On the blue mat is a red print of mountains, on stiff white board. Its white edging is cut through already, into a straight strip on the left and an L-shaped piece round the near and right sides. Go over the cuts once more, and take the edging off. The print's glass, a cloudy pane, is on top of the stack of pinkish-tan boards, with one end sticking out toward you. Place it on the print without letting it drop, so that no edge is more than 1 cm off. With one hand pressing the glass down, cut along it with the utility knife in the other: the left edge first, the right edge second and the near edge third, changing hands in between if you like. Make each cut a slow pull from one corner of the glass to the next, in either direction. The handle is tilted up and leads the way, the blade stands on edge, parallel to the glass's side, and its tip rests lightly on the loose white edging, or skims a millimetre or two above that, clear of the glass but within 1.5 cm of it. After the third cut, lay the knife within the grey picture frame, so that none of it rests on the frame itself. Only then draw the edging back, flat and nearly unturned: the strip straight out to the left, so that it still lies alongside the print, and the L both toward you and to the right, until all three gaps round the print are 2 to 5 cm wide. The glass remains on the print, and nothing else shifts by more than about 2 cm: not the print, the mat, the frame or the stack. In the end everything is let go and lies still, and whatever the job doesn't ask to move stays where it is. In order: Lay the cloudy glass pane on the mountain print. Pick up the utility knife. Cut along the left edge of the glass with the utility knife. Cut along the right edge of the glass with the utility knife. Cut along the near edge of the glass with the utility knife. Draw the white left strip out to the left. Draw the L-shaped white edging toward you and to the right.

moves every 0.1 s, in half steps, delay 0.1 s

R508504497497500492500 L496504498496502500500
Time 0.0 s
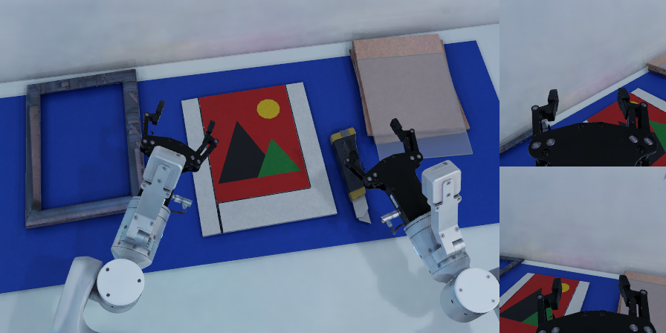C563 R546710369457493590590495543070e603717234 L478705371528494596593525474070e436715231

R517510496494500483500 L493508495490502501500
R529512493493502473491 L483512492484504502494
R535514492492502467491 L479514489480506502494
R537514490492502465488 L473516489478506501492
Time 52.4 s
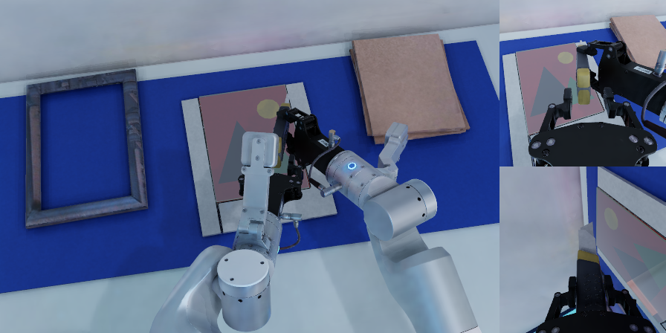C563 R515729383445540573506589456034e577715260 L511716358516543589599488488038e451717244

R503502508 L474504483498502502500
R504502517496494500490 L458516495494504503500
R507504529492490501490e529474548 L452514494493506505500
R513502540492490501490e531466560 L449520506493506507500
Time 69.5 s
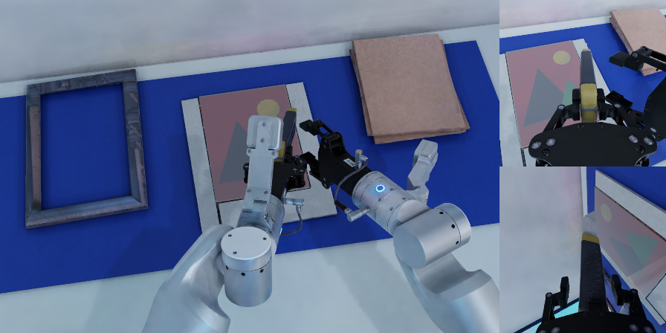C563 R523722371446540574507590456052e597715254 L513721366519547586598487486019e449712251

R521492488 L465490476497520506490
R517496494503496494500 L454486477497520508490
R510502497507490489500 L455486475497522508490
R503506506512484481495 L455482475497524508490
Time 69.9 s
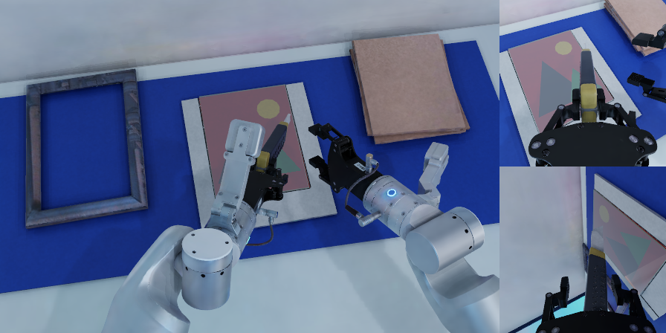C563 R527721369446541574510590457053e600714253 L506721360529551581595491472019e437709248

R496512514517478474495 L449484472497524510490
R489514521520474470491 L449484472497524510490
R485518524522472468493 L449486472497524510490
R485518526522470466491 L449486472497524510490
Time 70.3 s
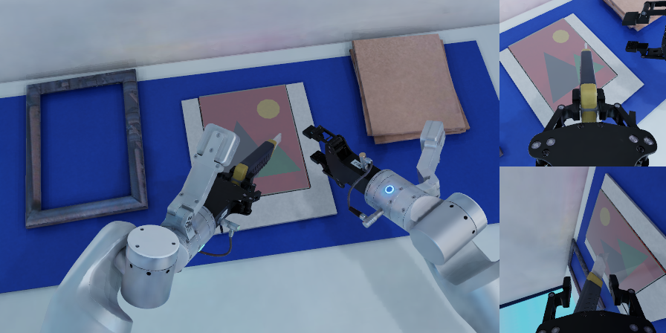C563 R525724372442542569532591472045e604710258 L498720354541556573589494455019e423700245

R485520526522470466494 L449486472497524510490
R487516529522472468491 L449486472497524510490
R485518526522472468493 L449488472497524510490
R485516526522470466491 L454488479497524510490
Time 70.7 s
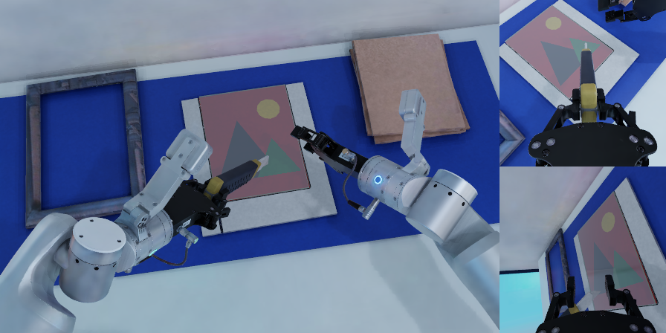C563 R522728376438546563556583496035e606705268 L489718347550560562579497439019e411689241

R485518526522470466494 L460492483497524510490
R487516529522470466491 L475492493497524510490
R487518527522470466493 L484494500497524510490
R487514527522472468491 L499492510497526508490
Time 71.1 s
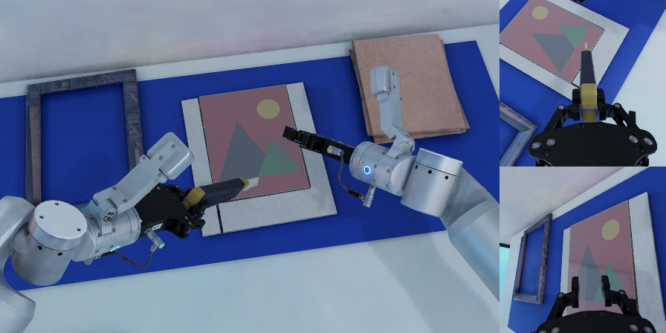C563 R519733382436552557574563526024e605697278 L483717342558566548564499424019e406679242

R483516526522470468494 L508494517499526506490
R481516526522470466491 L525494527500526504490
R483516526522470466493 L534496532499526506490
R481514524522470468491 L544496539499526506490
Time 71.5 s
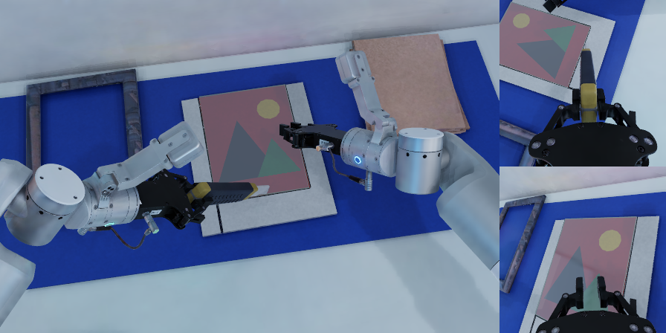C563 R516736386437557552577542547016e602690286 L486717345562569537551500414019e409676250

R483516526522470468495 L547496542500526504490
R481516526524472469495 L545498542500524504490
R483516526522472468500 L544500539500524504490
R481520522517476474492 L538502533500520504490
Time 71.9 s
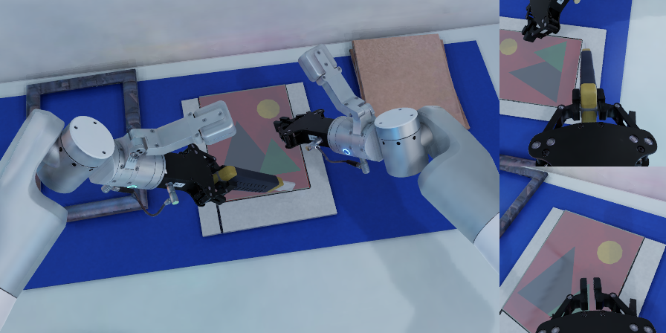C563 R512741390440564548570513570005e595682293 L496717353567571522531500405019e418674265

R485522524514482480495 L533506530500518504490
R488530517510488487500 L525508525500514502490
R491534511505494493500 L522508521500510502490
R493532507 L514510514500506502490
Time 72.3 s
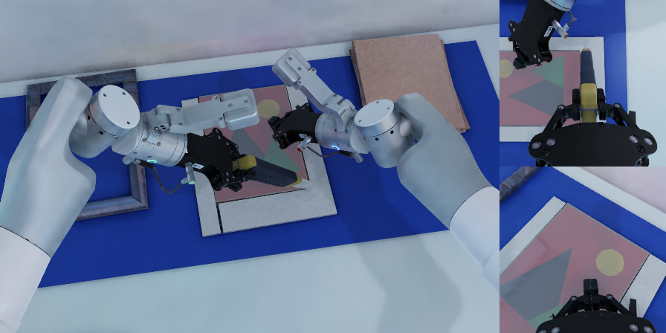C563 R510746394442567547564501577000e587679297 L501719357567572515521500402019e425672273

R493526505 L511512511500506502490
R496518502 L505510507e507486511
R498514500 L502506504e500486504
R496508500 L498502504
